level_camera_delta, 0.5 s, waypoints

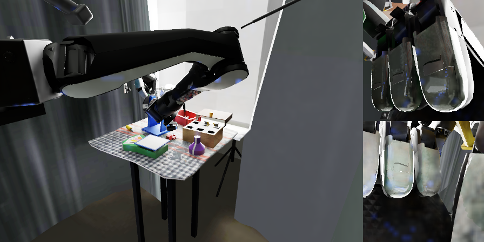R -86 267 824, -77 17 62, -53 38 -76, 11, tips 52 91 63, 57 58 69, 21 78 1, 33 77 -15, 45 76 -30. L -162 265 999, 47 56 -68, 71 22 67, 12, tips 28 -99 67, 31 -62 74, 12 -85 1, 27 -83 -11, 43 -81 -24. Camera 416, 0 37 93, 100 0 0

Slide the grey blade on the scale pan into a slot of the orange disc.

R513480552543495528489t500500500i500500500r500500500 L501500500500499499488t500500500i500499500
